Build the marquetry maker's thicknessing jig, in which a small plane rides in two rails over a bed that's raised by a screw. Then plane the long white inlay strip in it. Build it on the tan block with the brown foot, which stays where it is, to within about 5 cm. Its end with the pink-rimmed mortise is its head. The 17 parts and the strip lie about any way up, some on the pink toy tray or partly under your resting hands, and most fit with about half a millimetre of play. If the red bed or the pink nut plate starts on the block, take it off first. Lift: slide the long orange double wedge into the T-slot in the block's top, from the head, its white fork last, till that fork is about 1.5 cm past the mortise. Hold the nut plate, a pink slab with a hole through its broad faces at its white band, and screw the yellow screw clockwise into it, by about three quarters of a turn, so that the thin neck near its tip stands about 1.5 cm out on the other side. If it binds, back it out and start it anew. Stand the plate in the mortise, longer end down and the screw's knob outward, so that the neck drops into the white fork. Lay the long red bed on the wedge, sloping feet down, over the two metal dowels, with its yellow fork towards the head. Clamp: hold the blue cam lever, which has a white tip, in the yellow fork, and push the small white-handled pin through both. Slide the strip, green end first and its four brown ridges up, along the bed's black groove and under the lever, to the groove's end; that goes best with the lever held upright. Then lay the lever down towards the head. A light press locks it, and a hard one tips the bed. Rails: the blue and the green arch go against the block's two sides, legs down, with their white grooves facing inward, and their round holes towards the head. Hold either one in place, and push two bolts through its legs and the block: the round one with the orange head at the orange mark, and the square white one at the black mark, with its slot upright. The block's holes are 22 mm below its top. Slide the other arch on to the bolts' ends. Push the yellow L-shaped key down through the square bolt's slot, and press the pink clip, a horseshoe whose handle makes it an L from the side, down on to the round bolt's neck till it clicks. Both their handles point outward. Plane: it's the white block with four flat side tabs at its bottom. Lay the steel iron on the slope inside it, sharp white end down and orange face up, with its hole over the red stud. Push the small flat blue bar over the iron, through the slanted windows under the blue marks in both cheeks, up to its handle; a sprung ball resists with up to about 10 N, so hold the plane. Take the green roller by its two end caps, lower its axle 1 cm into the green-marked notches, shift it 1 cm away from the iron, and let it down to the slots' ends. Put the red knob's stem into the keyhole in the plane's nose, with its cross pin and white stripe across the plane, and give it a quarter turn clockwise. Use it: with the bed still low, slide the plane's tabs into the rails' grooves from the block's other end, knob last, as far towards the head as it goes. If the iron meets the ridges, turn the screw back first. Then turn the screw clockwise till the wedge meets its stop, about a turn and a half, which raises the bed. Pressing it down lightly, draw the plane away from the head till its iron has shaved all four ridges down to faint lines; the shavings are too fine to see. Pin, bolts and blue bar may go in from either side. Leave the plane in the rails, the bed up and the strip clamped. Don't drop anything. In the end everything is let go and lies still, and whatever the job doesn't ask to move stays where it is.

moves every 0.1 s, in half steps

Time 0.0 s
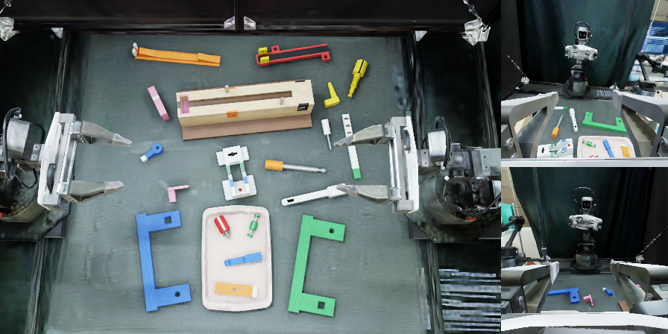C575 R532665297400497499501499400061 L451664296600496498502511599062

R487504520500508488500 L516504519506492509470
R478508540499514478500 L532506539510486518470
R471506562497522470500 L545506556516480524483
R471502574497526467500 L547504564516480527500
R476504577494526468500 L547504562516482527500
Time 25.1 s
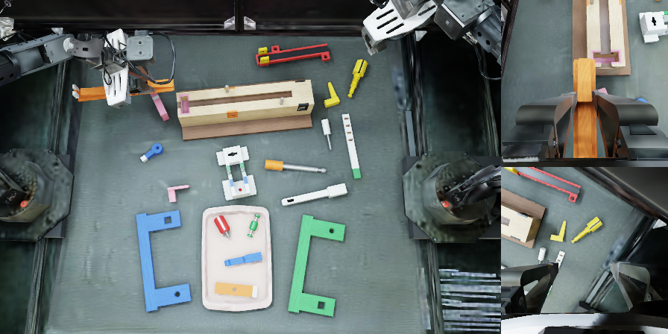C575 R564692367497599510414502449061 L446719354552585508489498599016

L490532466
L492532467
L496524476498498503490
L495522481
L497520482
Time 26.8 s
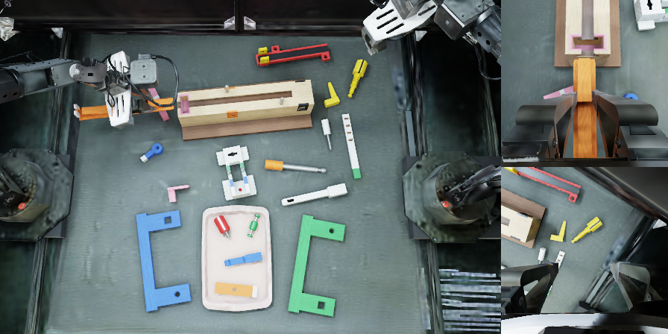C575 R564692367497599510414502449061 L445726347549587508487498599016

L496510495
L496510495
L498508496
L498508496
L498508496
L498508496
L498508496
L498508496
L499504497
hold
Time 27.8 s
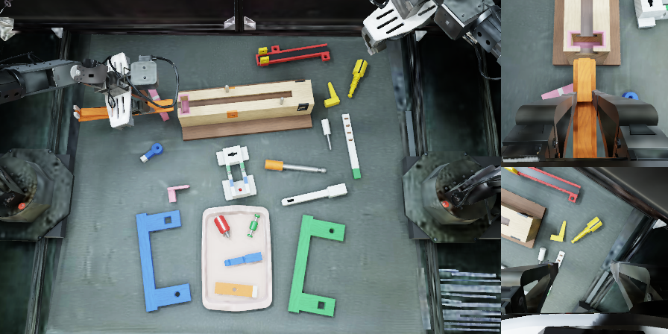C575 R564692367497599510414502449061 L445727346549587508487498599016

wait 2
L504504498
L507504497497502501490
L511504497
L513498501
L514494504
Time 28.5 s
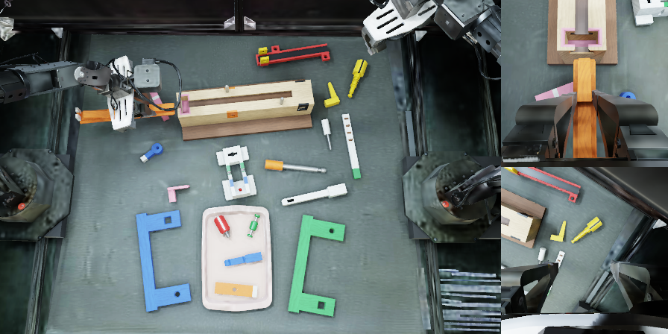C575 R564692367497599510414502449061 L445729345548588506488500599016

L510492506
L508492510
L506492509
L506492509
L506492509
L506492509
L506492509
L506490509
L506492506
L502496504
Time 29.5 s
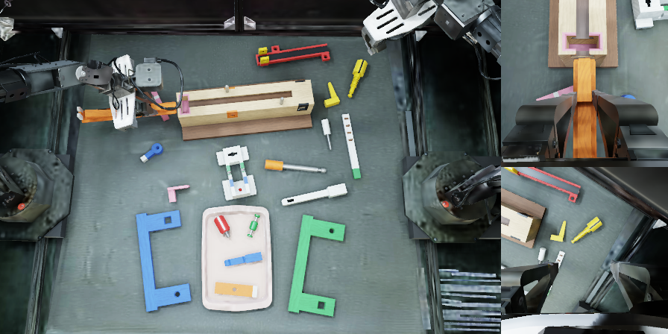C575 R564692367497599510414502449061 L446728346548587506488500599016

L502496504
L501498503
L501498503
L501498503
L501498503
L501498503
L501498503
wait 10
L502498501
L501498503
L502498504
hold
hold
hold
hold
hold
hold
hold
L503500499
hold
L504500500
L506502499
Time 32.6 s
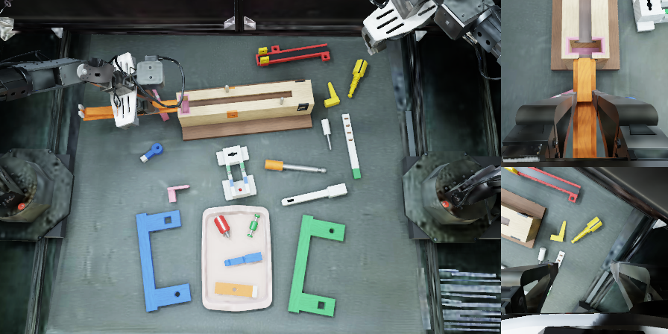C575 R564692367497599510414502449061 L447728346548587506488499599016

L506500499
L506500499
L508498498
L508500498
L507498497
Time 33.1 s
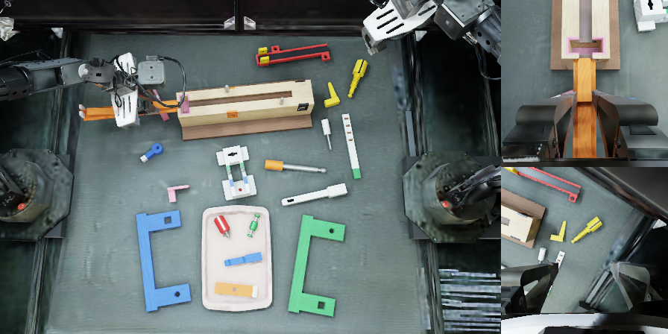C575 R564692367497599510414502449061 L447728346548588506488500599016

L507498500
L507498500
L507498500
L507496500
L506496499
L506498499
L507498497
L507498497
L506498499
L506498499
L507498497
L504498498
L500496496
L502496497
L502496497
L503496495
L503496495
L505494496
L508494495
L512494496
L514496497
L514496497
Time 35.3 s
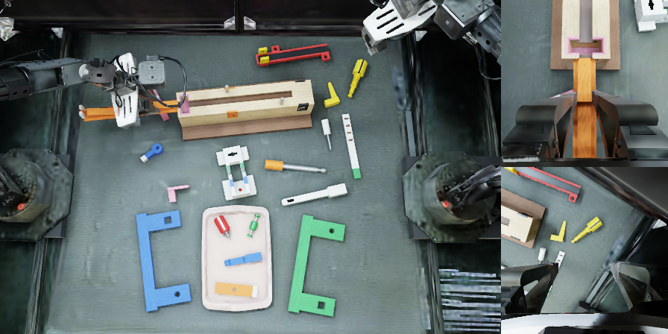C575 R564692367497599510414502449061 L447728346547588506487500599016

L514496497
L514494497
L514496497
L514496497
L514496497
L514496497
L514496497
L514496497
L514496497
L514496497
L514496497
L514496497
L514496497
L514496497
L507496497
L501496498
L501496498
L495496497
L490496496
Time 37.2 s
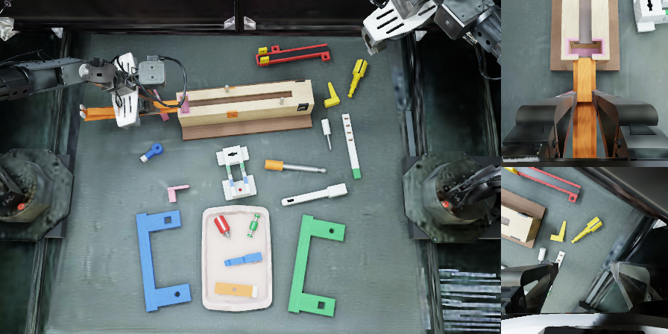C575 R564692367497599510414502449061 L448728346548587506488500599016

L489496495
L486500496
L491500495
L494500494
L497502493
L500502493
L500500493
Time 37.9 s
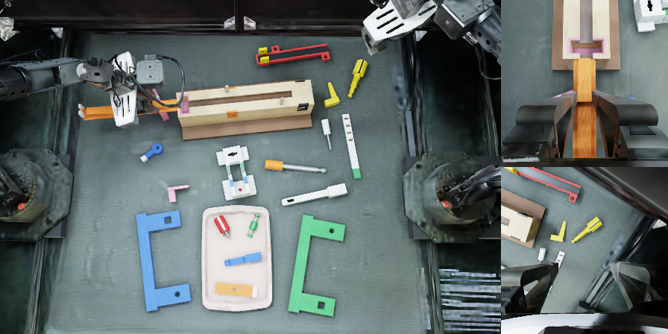C575 R564692367497599510414502449061 L447727347549587506488499599016

L499500494
L497500493
L497500493
L497500493
L497502493
L497500493
L497500493
L497502493
L497502493
L497500493
L497500493
L497500493
L499500494
L497500493
L497502493
L497502493
L495502492
L495502492
L495502492
L495502492
L495502492
L496502495
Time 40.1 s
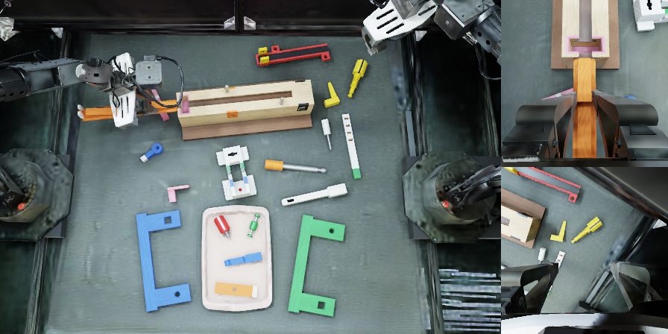C575 R564692367497599510414502449061 L446727346548587506488500599016

L498502496
L498500496
L498500496
L498500496
L498500496
L498502496
hold
hold
hold
L502502497
L505502496500502500490
L505502496
L502502497
L502502497
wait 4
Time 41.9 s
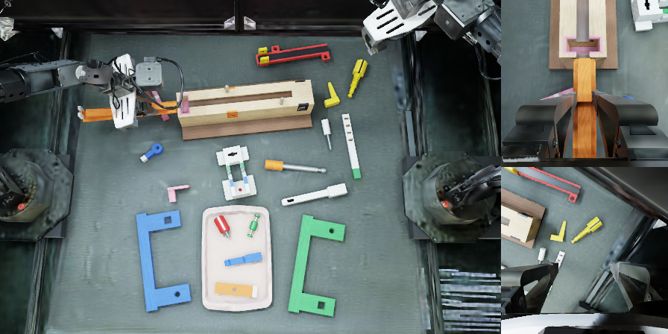C575 R564692367497599510414502449061 L447727346549587506488500599016

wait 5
L499502502
L496502502501498503490
hold
hold
hold
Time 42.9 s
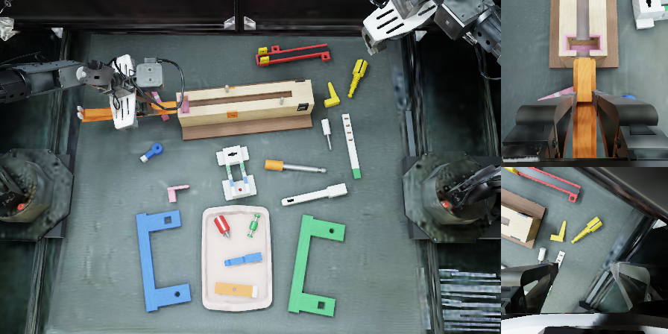C575 R564692367497599510414502449061 L446728346548588507488499599016

hold
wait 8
L503500499
L504498500
L504498500
L506498501
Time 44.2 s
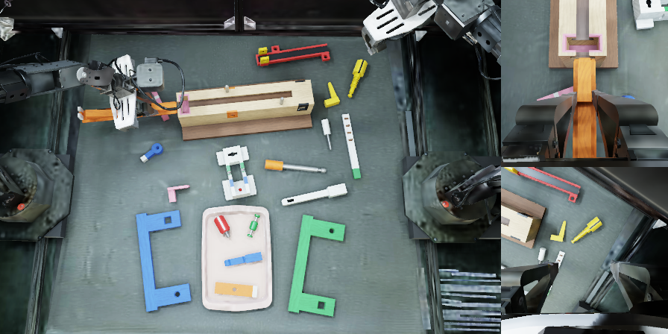C575 R564692367497599510414502449061 L446728345547588507488499599016

L505498503
L507498504
L507498504
L507498504
L509498505
L509498505
L508500502
L508498502
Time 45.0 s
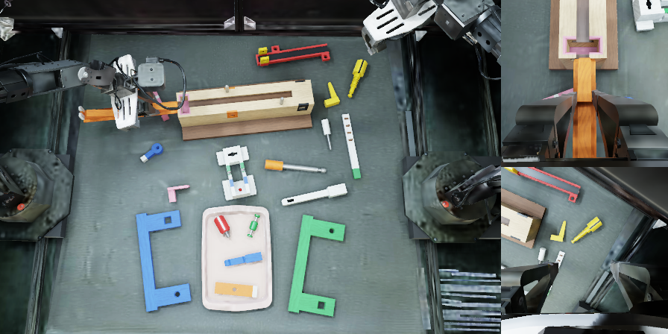C575 R564692367497599510414502449061 L447728345547588507487499599016

L507500504
L510498504
L508498502
L508498502
L508498502
L508498502
L508498502
L508498502
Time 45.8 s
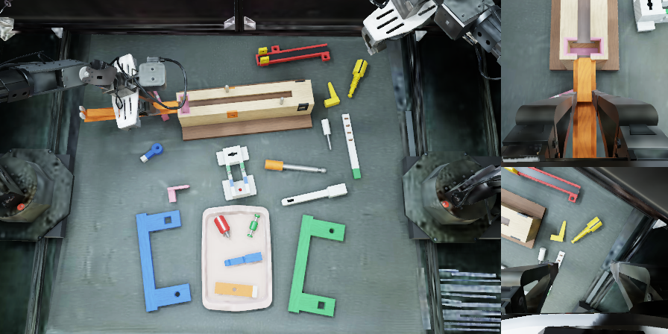C575 R564692367497599510414502449061 L448728346547588507487499599016

L506498501
hold
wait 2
L509498501
L516498501
L519500500
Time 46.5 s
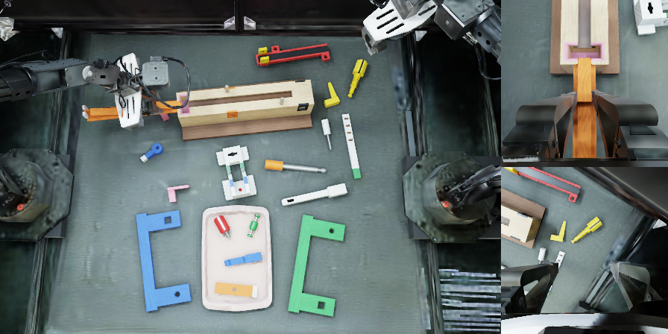C575 R564692367497599510414502449061 L449728346547588507487499599016

L520498503
L518500502
L518500502
L512498500
L513498501
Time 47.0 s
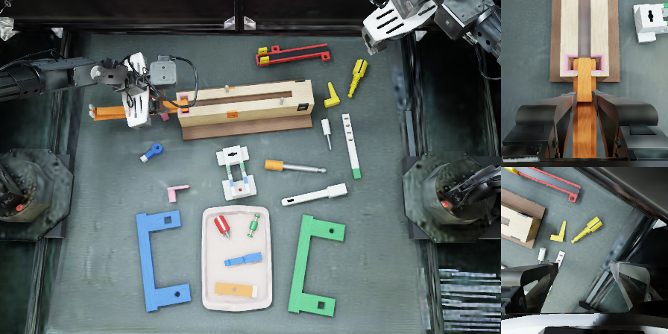C575 R564692367497599510414502449061 L453728347547588507487499599016

L514500499
L512500500
L504500500
hold
hold
hold
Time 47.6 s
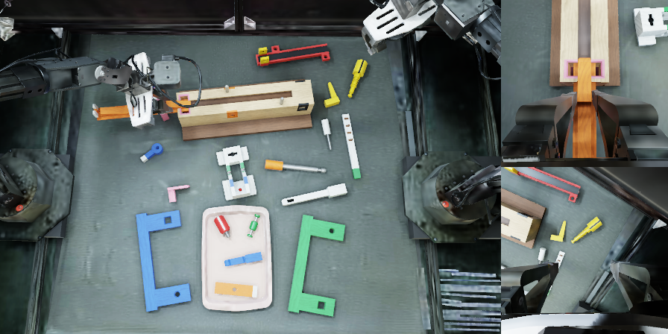C575 R564692367497599510414502449061 L455728347547588507488499599016

L500500500497500501515
L500500500497500501514
L500500500500500500512
hold
hold
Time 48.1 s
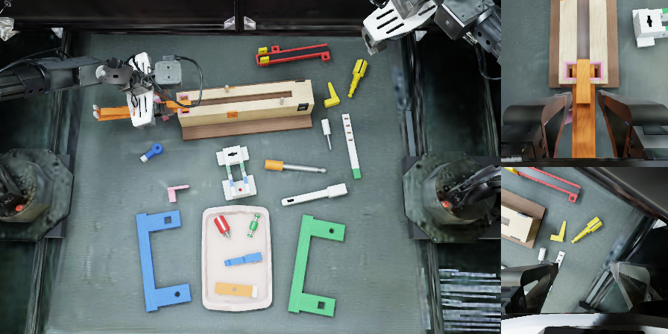C575 R564692367497599510414502449061 L455728347548588506488499599029

hold
L496502502
L490478501
L486458501
L486442501503508502500
L486442501507516504500
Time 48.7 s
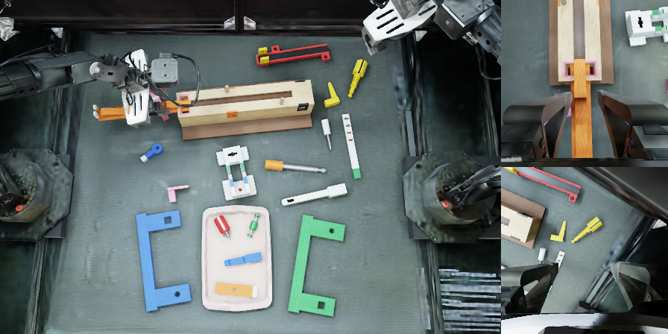C575 R564692367497599510414502449061 L454722345546589505492499600029

L489458503512528507500
L493476500515536509500
L496486500514538511500
L497488498514540511500
L496492495513542513476
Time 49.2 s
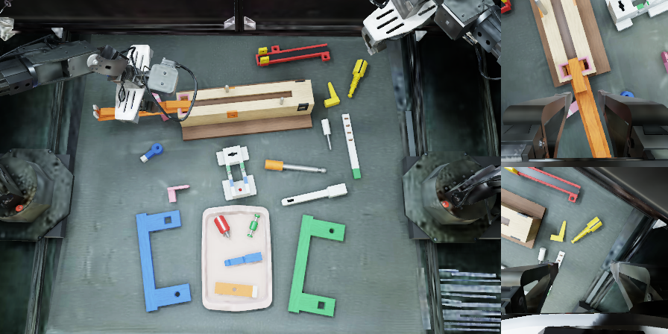C575 R564692367497599510414502449061 L452718345540592501520490598023

L496496495513542513476
L495498497512540515488
L497498498512540515500
L494502499512542515500
L494502499512542515500
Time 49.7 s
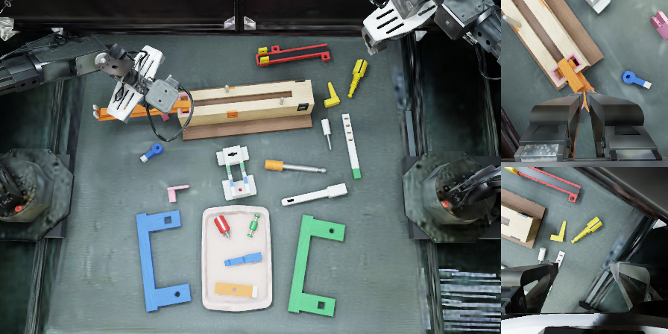C575 R564692367497599510414502449061 L451718344531595499551485585001

L493502500512542515500
L494502501510542514500
L493504503509542515500
L493504503509540515500
L493504503509542515500
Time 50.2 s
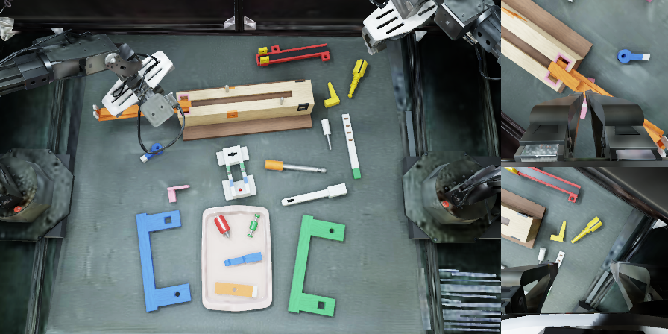C575 R564692367497599510414502449061 L449719344520598498577485562001

L493504503509542515500
L491506504508542517500
L491508504508542517500
L491506506507542516500
L491508506507542516500
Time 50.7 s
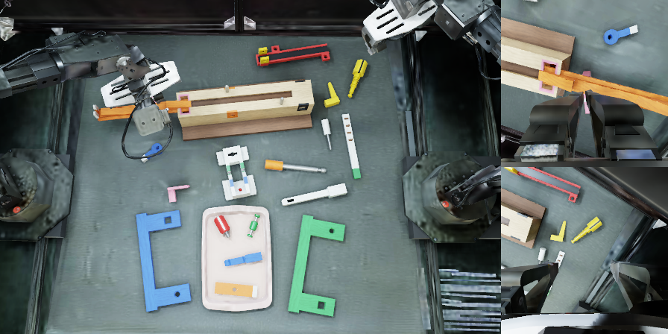C575 R564692367497599510414502449061 L448720345508600499594492533001

L491512506507540516500
L491518506506538518500
L497528505503526511500
L502538504501514506500
L511530505
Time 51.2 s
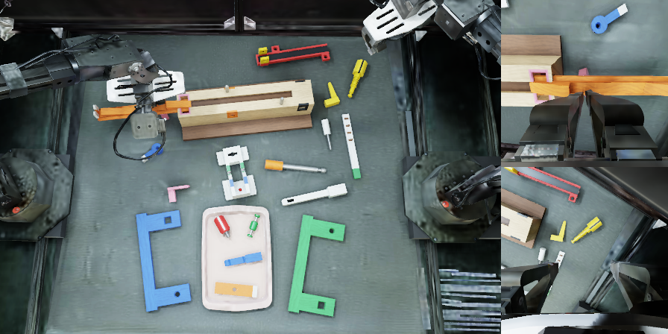C575 R564692367497599510414502449061 L448725346501600501599498513001

L516518501
L519508500
L522500502
L513498501
L513498501500498500505
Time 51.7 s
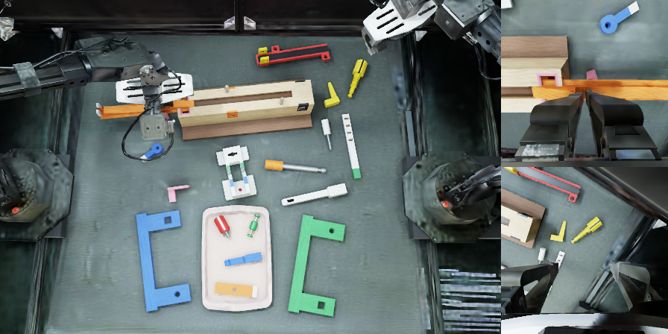C575 R564692367497599510414502449061 L451727347500600501599499512001

L515498502500498500505
L516498501
L516498501
L518496502
L515496502
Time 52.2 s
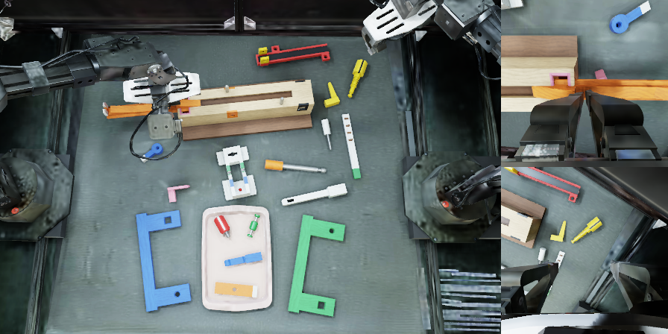C575 R564692367497599510414502449061 L455727347501600502599499512001

L509496501
L504496500
hold
hold
hold
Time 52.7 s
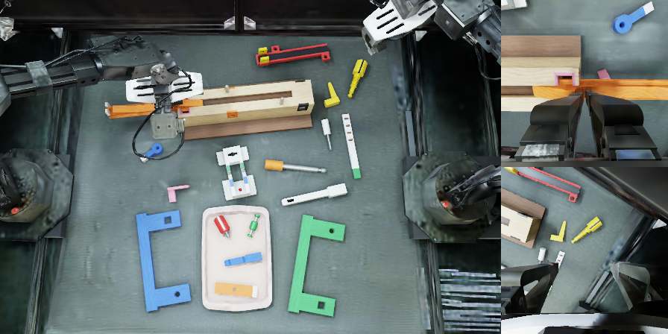C575 R564692367497599510414502449061 L456727347501600501599499512001

hold
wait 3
L518500502
L537500504
L553500505
L557500507
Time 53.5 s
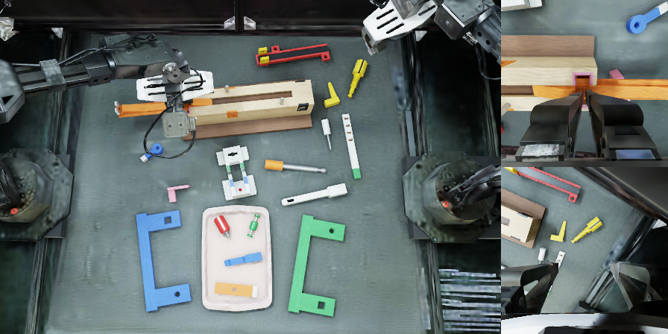C575 R564692367497599510414502449061 L463727348500600501599499512001

L560498506
L559498508
L560496506
L560496506
L557496507
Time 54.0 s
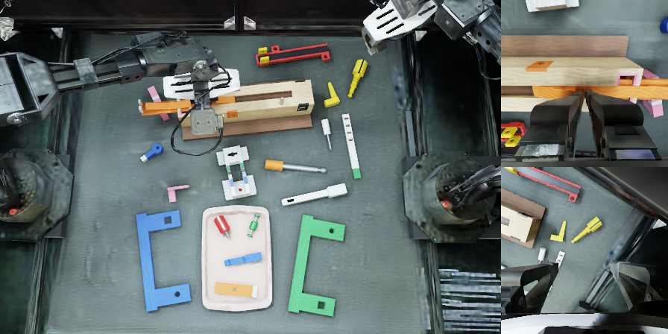C575 R564692367497599510414502449061 L475727350500600501599500512001

L554496508
L546496505
L537496504
L533494504
L531494503
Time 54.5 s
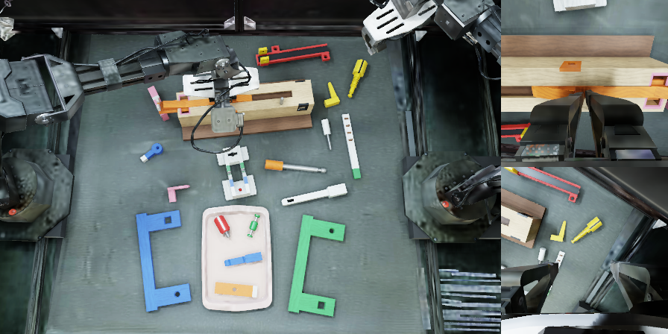C575 R564692367497599510414502449061 L484727351500600501599500512001

L531494503
L531494503
L529494502
L529494502
L529492502
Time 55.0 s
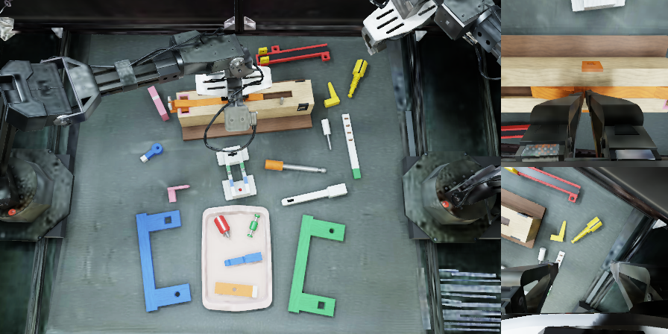C575 R564692367497599510414502449061 L491727352500600501599500512001

L531492503
L528492503
L528492503
L527492502
L528492501
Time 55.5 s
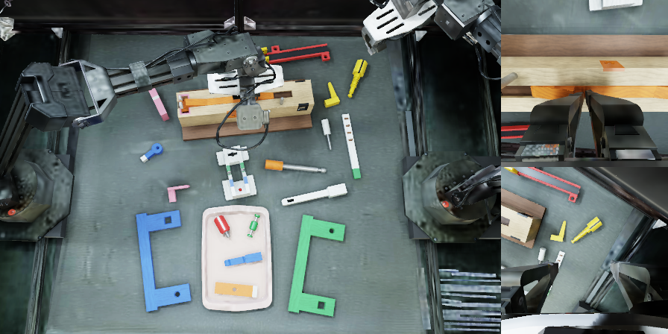C575 R564692367497599510414502449061 L496727353499600502599500512001

L519492500
L516492501
L518492502
L518492502
L519492500
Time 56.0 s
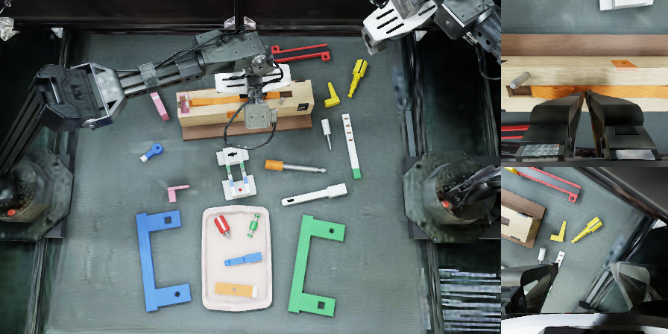C575 R564692367497599510414502449061 L500727353499600502599500513001

L519492500
L519490500
L514490499
L507490500
L504492498
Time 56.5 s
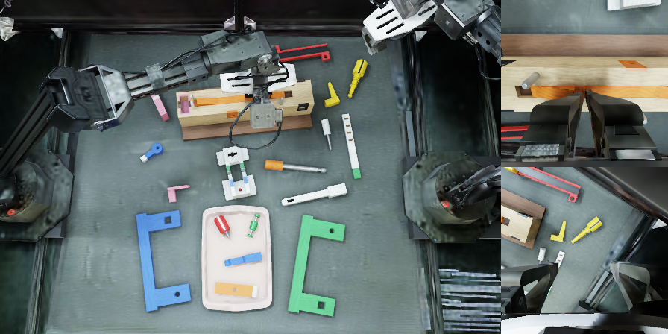C575 R564692367497599510414502449061 L502727353499600502599500513001

L504492498
L504492498
L503492499
L504490498
L503490499
L503490499
L504490498
L503490499
L503490499
L504490498
L508490498
L511490497
L508492498
L507492497
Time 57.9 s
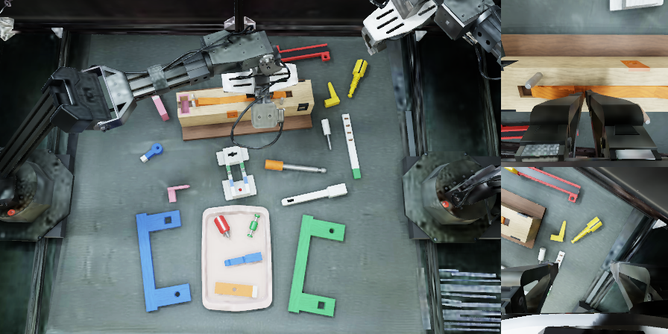C575 R564692367497599510414502449061 L503727353499600502599500513001

L506490499
L506490499
L503492499
L503492499
L503492499
L503490499
L501492498
L501492498
L501492498
L501492498
L501492498
L487478499
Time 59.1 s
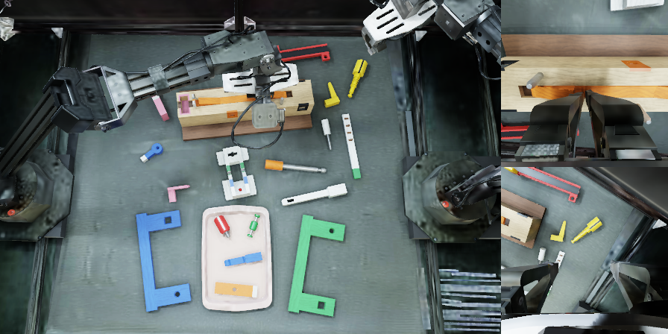C575 R564692367497599510414502449061 L503727353499600502599500513001

L473466498
L472444499
L481424505
L461428514494498499532
L441440523488498500532
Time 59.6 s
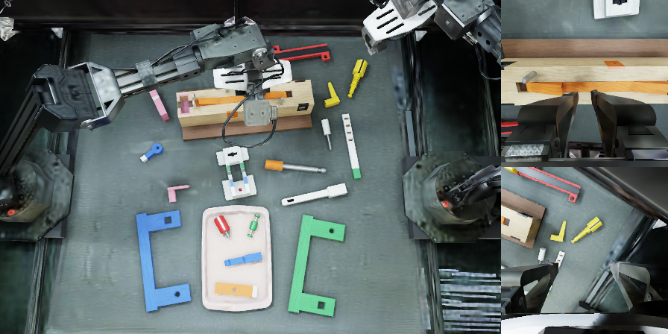C575 R564692367497599510414502449061 L498720352498600498599502512022

L443454528488496500519
L432466533487494502500
L424474528483494501500
L420474526481494500500
L415480527479492499500
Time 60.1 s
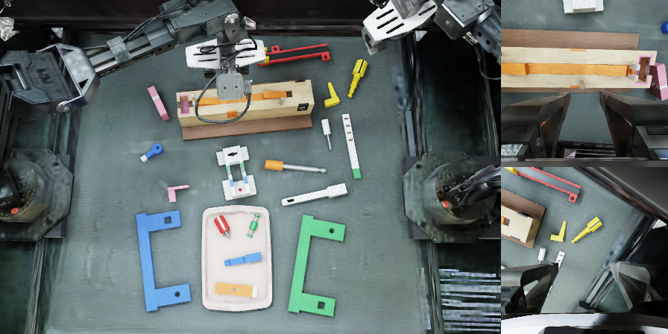C575 R564692367497599510414502449061 L483716357496599486599506515032

L412486525478492498500
L410490524476492497500
L437492518483494497500
L437498518482492496500
L432506512477492495500
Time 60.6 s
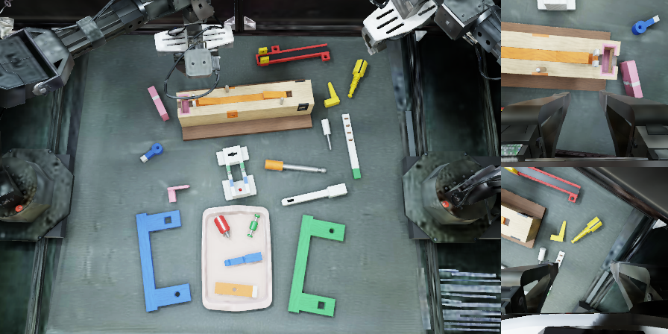C575 R564692367497599510414502449061 L469717360498595470598508519032

L436504512480490495500
L430510518476486493500
L429516513474486489500
L447510510482490491500
L446514511481486488500
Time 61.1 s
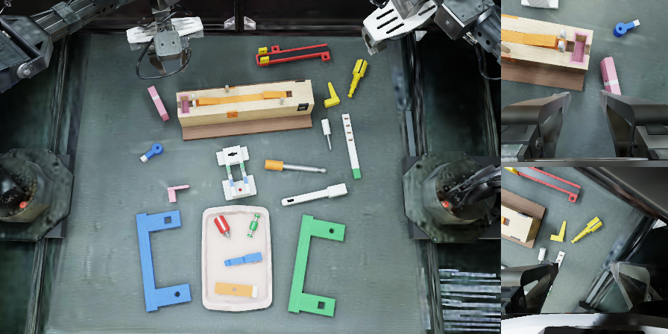C575 R564692367497599510414502449061 L456721363506589454596507527032

L446520504478484486500
L448518508480484487500
L449518511481482488500
L457518502482484487500
L463518499484486488500
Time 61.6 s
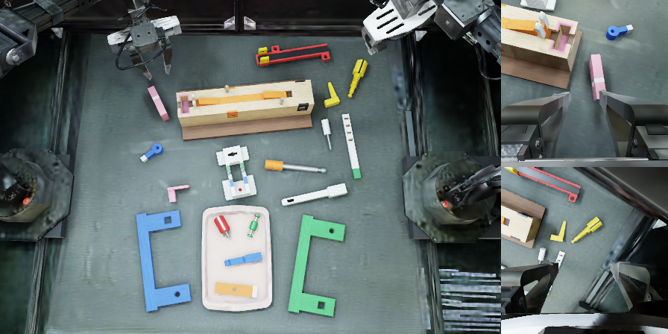C575 R564692367497599510414502449061 L447726364519580444593503537032

L467514501487488490500
L477510500491492492500
L479508499491494495500
L480510497491494495500
L479512496491492495500
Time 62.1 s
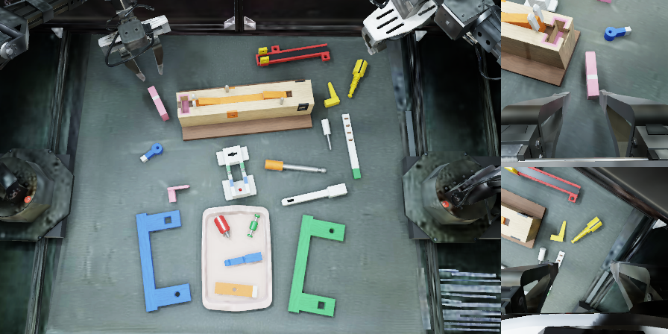C575 R564692367497599510414502449061 L443728364526576441591501542032

L479514496490492494500
L479512496490492494500
L479512496491492495500
L483512497493494496500
L488508497494496499500
